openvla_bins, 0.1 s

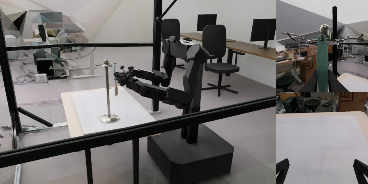R -186 -101 2209, -87 45 -19, -35 -29 89, 99. L -146 -119 1651, -84 -47 27, 44 -30 84, 16. Camera 802, 0 -94 -34

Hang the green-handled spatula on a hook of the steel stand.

128 128 128 128 128 128 253 128 128 128 128 128 128 90
